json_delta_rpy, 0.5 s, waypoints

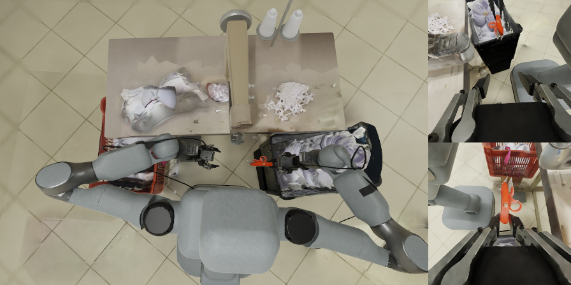R 211 -200 62, -4 57 -82, 100 7 0, 21. L 221 38 70, -4 -66 -75, -100 5 0, 61. Camera 122 51 1138, 16 1 -99, 6 -100 0

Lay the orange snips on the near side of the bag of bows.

{"right": {"position": {"x": -0.2, "y": -0.1, "z": -0.2}, "rotation": {"roll": 0.0, "pitch": -0.1, "yaw": 0.0}, "grip": 0.00}, "left": {"position": {"x": -9.2, "y": -104.5, "z": 3.5}, "rotation": {"roll": 3.7, "pitch": -0.6, "yaw": 1.2}, "grip": 0.60}}
